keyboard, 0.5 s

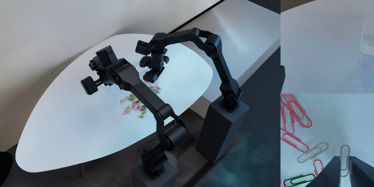R 85 1062 977, 2 100 -2, 48 1 88, 5. L -164 810 751, -48 66 58, 77 -1 64, 86. Camera 1077, 0 77 63, 100 0 0

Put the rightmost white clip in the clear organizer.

R> a2 r28 s1 x5
